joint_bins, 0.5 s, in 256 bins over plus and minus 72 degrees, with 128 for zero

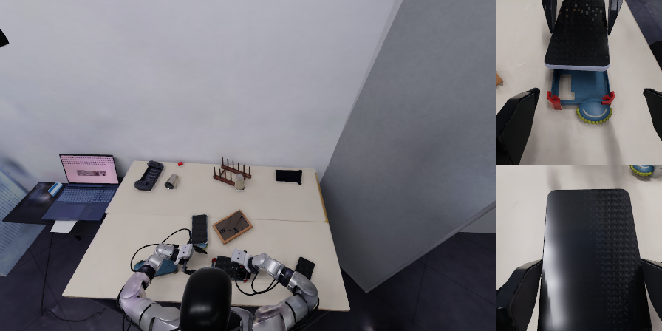R joints -47 -56 52 -18 46 31 29, 248 -26 58, 14 76 -64, 98 -20 -3, 75. L joints -47 64 -56 22 -50 -18 -74, 256 102 82, -11 -90 -43, -99 12 1, 82. Camera -101 -68 1036, 70 -3 -71, -2 -100 2

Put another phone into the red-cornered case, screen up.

124 134 133 135 123 127 132 185 128 128 128 128 128 128 128 255
